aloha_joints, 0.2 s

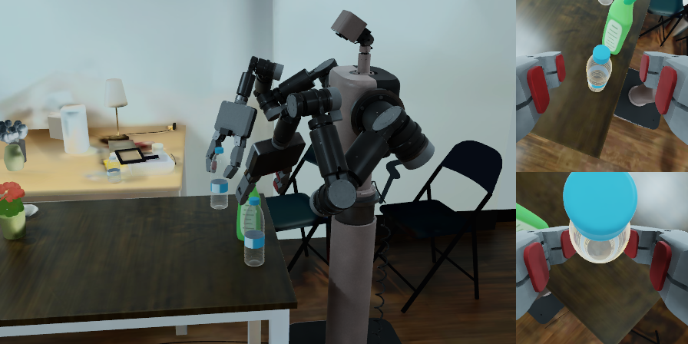R joints -34 80 -150 115 46 -103 -145, 465 -167 183, 32 29 -90, 69 -73 2, 57. L joints -138 -62 107 -127 -85 110 -4, 360 219 257, 14 -61 -78, -94 -32 8, 106. Camera 532 1773 896, -10 -93 -34, -99 11 0
[-2.403, -1.077, 1.867, -2.216, -1.489, 1.915, -0.068, 1.00, -0.592, 1.388, -2.616, 2.004, 0.804, -1.795, -2.526, 0.54]

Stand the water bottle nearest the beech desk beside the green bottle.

[-2.403, -1.077, 1.867, -2.216, -1.489, 1.915, -0.068, 1.00, -0.652, 1.268, -2.675, 2.199, 0.876, -1.747, -2.596, 0.53]
